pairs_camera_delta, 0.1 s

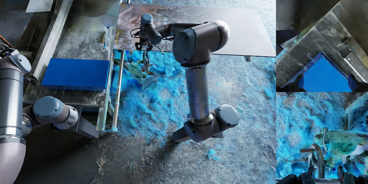R 46 -327 1157, -3 41 91, -100 -5 -1, 49. L -626 -94 804, 8 19 98, -70 -69 19, 87. Camera 906, 2 -41 -91

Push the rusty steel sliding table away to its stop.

R: position x=+3 y=-50 z=+23 rotation rx=+0.2 ry=+0.0 rz=+0.0 grip=+1 | L: position x=+0 y=+0 z=+0
